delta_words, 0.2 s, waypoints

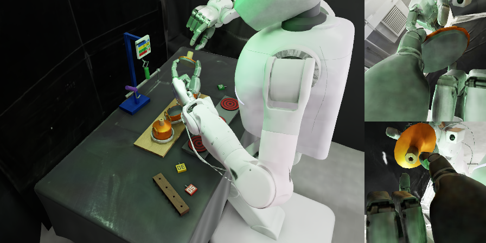R 38 492 942, -50 67 -56, 44 75 50, 31, tips -45 -76 198, -42 -115 198, -24 -79 95, -4 -82 90, 15 -87 80. L 20 543 898, 35 -45 82, -87 16 46, 60, tips -53 63 198, -53 138 199, -25 78 98, -4 80 93, 15 85 83. Camera 870, -1 68 73, 100 2 0

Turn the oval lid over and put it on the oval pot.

R left 4 down 4 near 7 tipaway 0 open 9t499501500i499498501r500500500 L right 0 tipaway 0 close 44i500500500m500500500r500500500
